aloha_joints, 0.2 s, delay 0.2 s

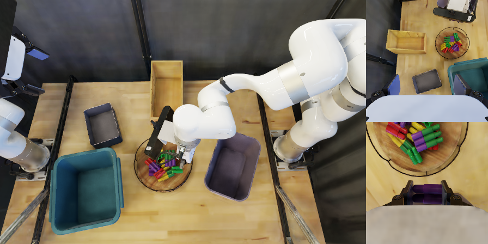R joints 172 2 -164 53 0 54 30, -62 -105 176, 0 0 -100, 93 -36 0, 43. L joints -23 -53 8 62 23 86 -8, 48 248 518, 15 -49 -86, -99 0 -17, 89. Camera -320 -88 991, 43 0 -90, -4 -100 -1
[-0.398, -0.927, 0.138, 1.078, 0.398, 1.505, -0.147, 1.00, 3.000, 0.034, -2.860, 0.918, -0.006, 0.947, 0.521, 0.48]

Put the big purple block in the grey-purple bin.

[-0.398, -0.927, 0.138, 1.078, 0.398, 1.505, -0.147, 1.00, 3.003, 0.075, -2.858, 0.901, 0.007, 0.971, 0.525, 0.00]
